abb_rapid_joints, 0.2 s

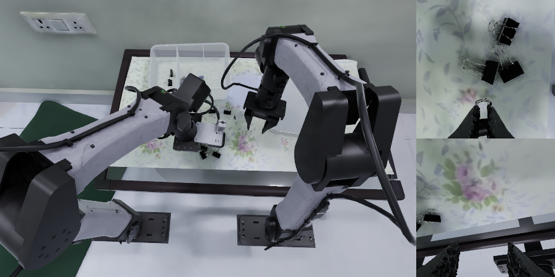R joints 7 108 86 -86 -7 23, 270 -143 110, -32 9 -94, -30 -95 1, 40. L joints -31 87 55 -46 7 63, 240 29 70, 10 -21 -97, -99 9 -12, 9. Camera 6 -13 662, 38 1 -93, 3 -100 0
T_ROB_R: MoveAbsJ [7.2,108.0,85.9,-85.9,-7.2,23.1], vmax, fine, tool0;
T_ROB_R: g_MoveTo 39.6;
T_ROB_L: MoveAbsJ [-31.4,87.5,54.9,-45.9,6.7,63.0], vmax, fine, tool0;
T_ROB_L: g_MoveTo 9.1;

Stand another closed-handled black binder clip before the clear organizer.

T_ROB_R: MoveAbsJ [7.5,108.8,86.5,-87.8,-7.3,23.3], vmax, fine, tool0;
T_ROB_R: g_MoveTo 39.9;
T_ROB_L: MoveAbsJ [-27.0,84.6,49.9,-39.0,13.5,53.3], vmax, fine, tool0;
T_ROB_L: g_MoveTo 5.6;
